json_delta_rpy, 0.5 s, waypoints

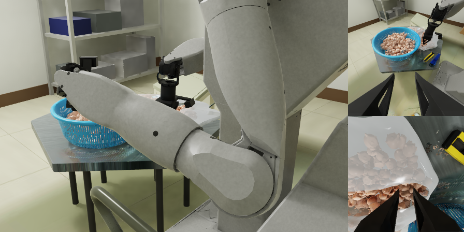R 455 -103 43, 6 2 -100, -32 95 0, 31. L 358 290 240, 55 -65 -53, -76 -65 0, 46. Camera -439 855 571, 62 -69 -36, -75 -66 -1

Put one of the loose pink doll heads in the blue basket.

{"right": {"position": {"x": 5.1, "y": 0.1, "z": -16.2}, "rotation": {"roll": 0.1, "pitch": -0.6, "yaw": -0.3}, "grip": 0.30}, "left": {"grip": 0.53}}
